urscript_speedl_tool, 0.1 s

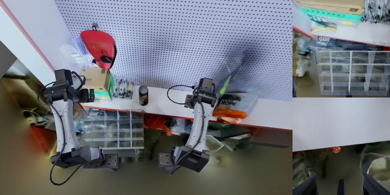R 261 730 414, 6 91 41, 97 4 -23, 51. L -331 663 420, -3 87 49, 100 1 4, 98. Camera 1314, 0 85 53, 100 0 0

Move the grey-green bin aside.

speedl(in_tool([-0.048, 0.072, 0.080, -0.15, -0.03, 0.40]), a=5) # right
rq_move(125) # right
speedl(in_tool([0.000, 0.000, 0.000, 0.00, 0.00, 0.00]), a=5) # left
rq_move(0) # left
